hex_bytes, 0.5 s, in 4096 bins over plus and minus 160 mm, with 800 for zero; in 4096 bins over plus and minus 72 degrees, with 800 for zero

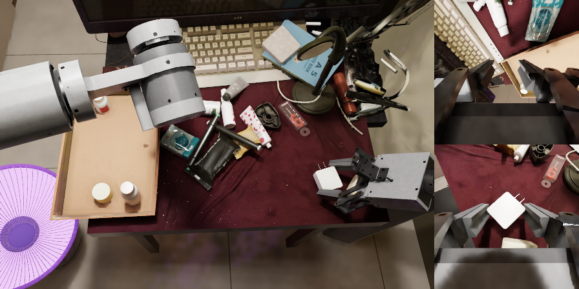R 262 716 234, -50 82 28, 44 -3 90, 58. L -89 630 394, -10 92 39, -43 31 -85, 42. Camera 756, 3 92 40, 100 -4 0

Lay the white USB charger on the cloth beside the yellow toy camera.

800800800800800800521AFA738A24774B155986B3
